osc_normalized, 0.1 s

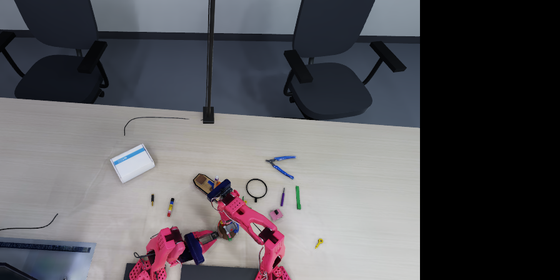R 150 -43 46, -2 -4 -100, 92 40 -3, 11. L 105 4 18, 44 -79 -43, -88 -48 0, 19. Camera -105 24 878, 57 0 -82, 4 -100 3

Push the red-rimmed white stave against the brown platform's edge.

[0.000, -0.007, 0.016, 0.001, -0.006, -0.054, 0.83, -0.012, -0.003, 0.000, 0.000, 0.000, 0.000, 1.00]
